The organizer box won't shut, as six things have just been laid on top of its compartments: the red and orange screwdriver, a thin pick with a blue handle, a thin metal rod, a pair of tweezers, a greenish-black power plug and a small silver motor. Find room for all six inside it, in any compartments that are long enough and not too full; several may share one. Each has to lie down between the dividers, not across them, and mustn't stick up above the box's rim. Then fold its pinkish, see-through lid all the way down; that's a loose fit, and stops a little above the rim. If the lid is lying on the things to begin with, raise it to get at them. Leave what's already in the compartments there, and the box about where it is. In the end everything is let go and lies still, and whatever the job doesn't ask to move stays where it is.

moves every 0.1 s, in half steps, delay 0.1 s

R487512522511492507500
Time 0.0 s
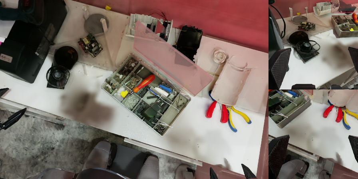C576 R564652232490557582599502510083e554646172 L416650282565529570574498433082e408655216

R475522541519484512500
R451542576534468522500
R435558596542456527500e489584534
R426566611550450531500e484594549
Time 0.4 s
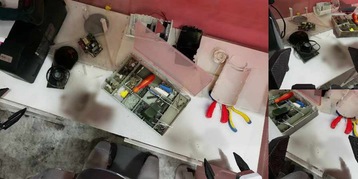C576 R559657241476541588597509522083e553655176 L416650282565529570574498433082e408655216

R425568613551450528500
R429558590539456520500
R436550562525462510500
R448536532492464479487
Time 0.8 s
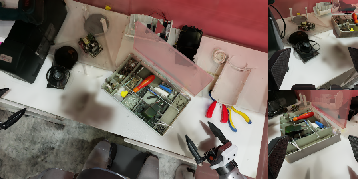C576 R548668261449509586586515549083e551669186 L416650282565529570574498433082e408655216

R459524517467464452488
R464518507452462433481
R463518503447462432487
R465522498445462431481
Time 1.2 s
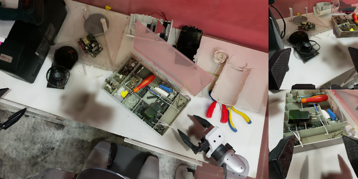C576 R543671264438540568575503566063e560661195 L416650282565529570574498433082e408655216

R468528495440464430487
R471532490440466430482
R475540484436470430487
R484544480439476433484
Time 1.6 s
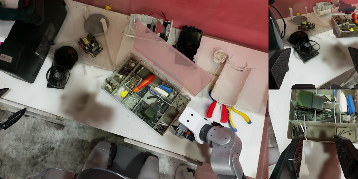C576 R537669266452580535555497584039e565641214 L416650282565529570574498433082e408655216

R494540483445480437490
R501532487457486448490
R502520495466488455494
R503510497477490468494
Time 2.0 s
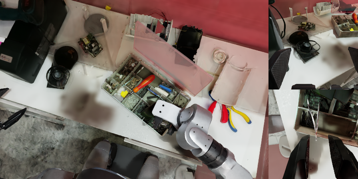C576 R534673264481598501541507591023e559631232 L416650282565529570574498433082e408655216

R503502503487492475500e468460529
R503498503495496487500e481468511
R498496501496498495500
R498496501
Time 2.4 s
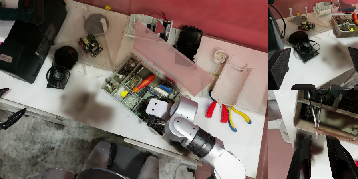C576 R534674264494599491538511592019e554626237 L416650282565529570574498433082e408655216

R496490508
R495488508506496500500
R495488508506496500500
R496492506
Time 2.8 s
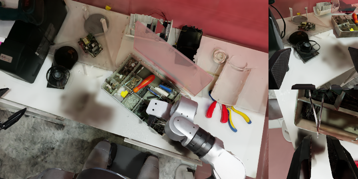C576 R534674264495599490539511592019e554625237 L416650282565529570574498433082e408655216

R498494505
R497496503
hold
hold
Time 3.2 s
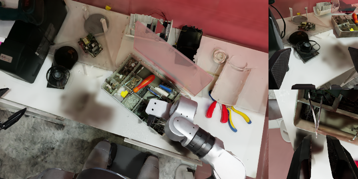C576 R534673264495600492538509592019e553625237 L416650282565529570574498433082e408655216

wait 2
R501514497
R502528495500502500500
R502536493
R501534491500504500500
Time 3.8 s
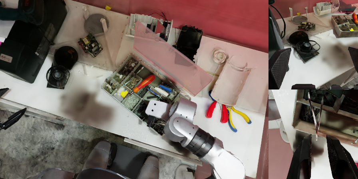C576 R534676264495600492538509592019e554627237 L416650282565529570574498433082e408655216

R500524494
R500518496e500500500
R499510498e498492501
R502508495
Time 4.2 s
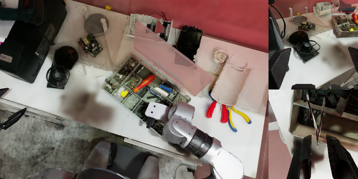C576 R534680263495600493539508592019e554629238 L416650282565529570574498433082e408655216

R504506494497502499481
R505504496497502499481
R504502499497502499494
R503502497497502499494
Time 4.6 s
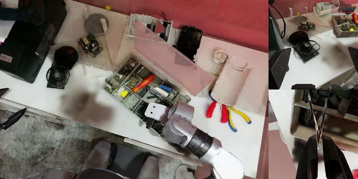C576 R534680263495600493539509592007e554628238 L416650282565529570574498433082e408655216

R504502499500502500494
R501478497
R501454497
R500448500500496500494
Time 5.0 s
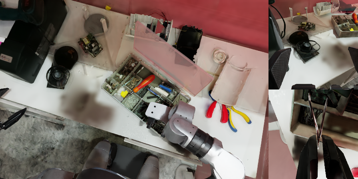C576 R534678263495600493539508592007e554627237 L416650282565529570574498433082e408655216

R500460500498492501494
R502480506499466503494
R506490515503442503494
R506500521505418502494e507488485
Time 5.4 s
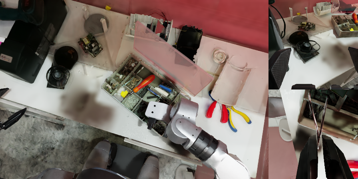C576 R534672264494599492528509596007e554621235 L416650282565529570574498433082e408655216

R505504524508406504494e506494487
R505512524508404504494
R506516521508406504494
R505518519505416502494
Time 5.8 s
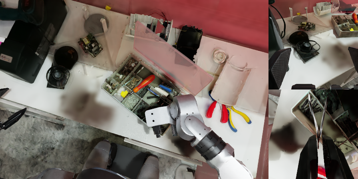C576 R535673270495600493475505597007e555621233 L416650282565529570574498433082e408655216

R505516519505426502494
R504514516505440502494
R503510514505450502494
R500506511505464502494
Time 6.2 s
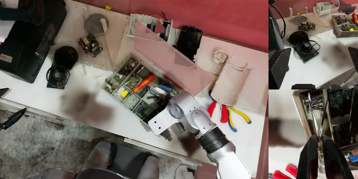C576 R535677273495600493437502578007e556625234 L416650282565529570574498433082e408655216

R499504509505474502494
R498500507503486501494e494490502
R498498505503494501494e492488503
hold
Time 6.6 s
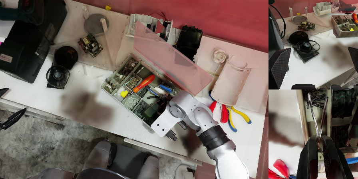C576 R535677275496600495427500568007e555625235 L416650282565529570574498433082e408655216

R497502497
hold
hold
hold
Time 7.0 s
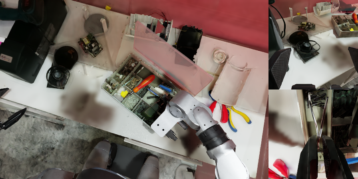C576 R535677275496600495426500568007e555624235 L416650282565529570574498433082e408655216

hold
R501516502
R503532501
R504542499
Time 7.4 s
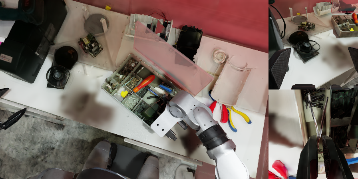C576 R534678275494600495427499568007e555625235 L416650282565529570574498433082e408655216

R506542498
R504534500
R504526500
R503514501499498496514
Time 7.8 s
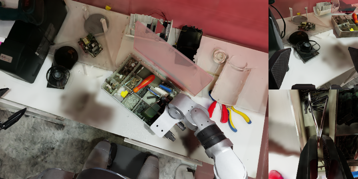C576 R534685275494600495427499568007e555627236 L416650282565529570574498433082e408655216

R504508500499500496505
R504506500
R504504500
R504504499
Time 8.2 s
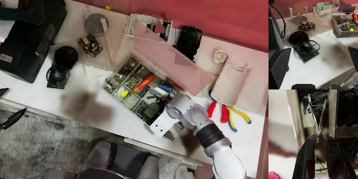C576 R534685275494600495427499568012e555628236 L416650282565529570574498433082e408655216

R504504499
R502504499
R502480499
R500454500
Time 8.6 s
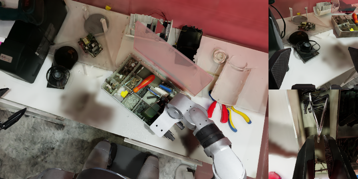C576 R535686275495600495427500568012e555627236 L416650282565529570574498433082e408655216

R497438503
R491436505501502504500
R488452513504526505500
R484464521504548505500
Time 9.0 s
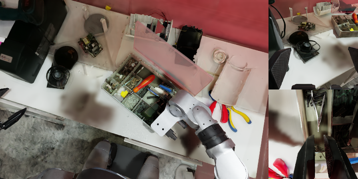C576 R535677276497600495428501569012e554624236 L416650282565529570574498433082e408655216

R478476532506574504505e479474512
R472478540506586504505e469476520
R473488542506596504505
R477494542504600505500
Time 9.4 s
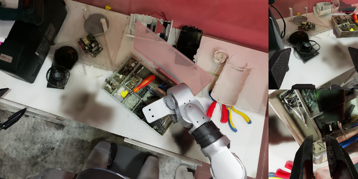C576 R531672280495600501461497592016e550620238 L416650282565529570574498433082e408655216

R480494544506598504500
R480494544508594504500
R484494538508582504500
R487494535508574504500
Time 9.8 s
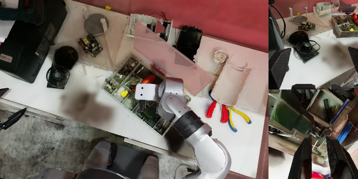C576 R527673285496600506516495599018e542620245 L416650282565529570574498433082e408655216

R491496529505560502500
R492498524505550502500
R498498518504536500500
R500496513503526501500
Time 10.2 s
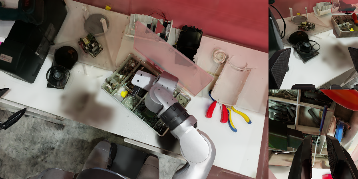C576 R523673288498599510547492588018e536622249 L416650282565529570574498433082e408655216

R501496508503514501500
R502496506503508501500
R501496502
hold
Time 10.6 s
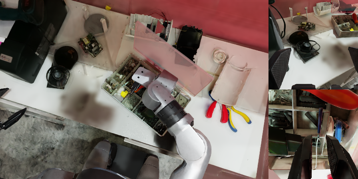C576 R523673289498599511555492583018e534623250 L416650282565529570574498433082e408655216

hold
hold
hold
R503514503
R501528504
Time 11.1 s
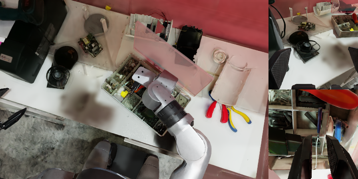C576 R523673289498599511555492583018e534623250 L416650282565529570574498433082e408655216

R501536504500502500500
R498534505
R497526503
R497518503500502500500
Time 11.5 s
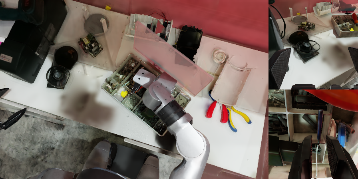C576 R524679289498599511556492582018e534626251 L416650282565529570574498433082e408655216

R497510503
R499504503
R500502500500500500482
R497502499500500500482
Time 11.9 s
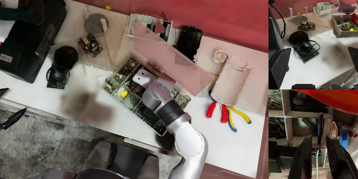C576 R523681290498599511557492582012e534628251 L416650282565529570574498433082e408655216

R497502499500500500494
hold
hold
hold
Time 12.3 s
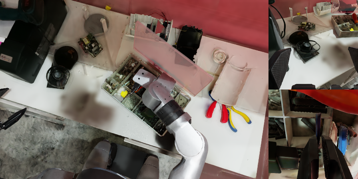C576 R523681290499599511557492581005e534627251 L416650282565529570574498433082e408655216

R499480498
R499456498
R504452494500490500496
R512462491499484498496
R515476477497456497496
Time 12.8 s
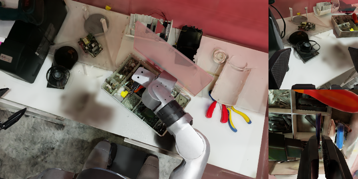C576 R523675289497599510555493583005e535624250 L416650282565529570574498433082e408655216

R514480469497434497496
R518486457497414497496
R514492452497404497496
R514496450497398497496
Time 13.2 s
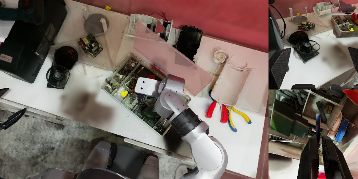C576 R527672285493600507520495598005e543620244 L416650282565529570574498433082e408655216

R512498451496398495496
R511504453497404497496
R511510455495408498496
R511518460495418498496
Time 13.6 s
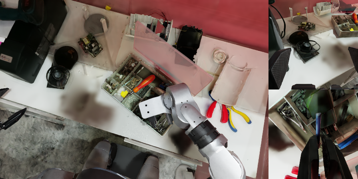C576 R529671279491600500463497593005e551619238 L416650282565529570574498433082e408655216

R512522464497428497496
R510522471497442499496
R510520475497452499496
R506514483497466499496
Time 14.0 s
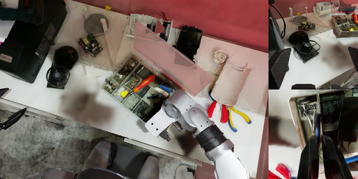C576 R530675274493600494429499570005e554622235 L416650282565529570574498433082e408655216

R507510489500476500496
R504506494500488500496
R504502499
hold
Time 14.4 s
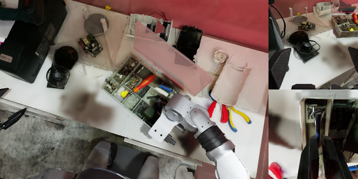C576 R531677272494600492420500560005e555623235 L416650282565529570574498433082e408655216

hold
R501514504
R501526508
R502532510
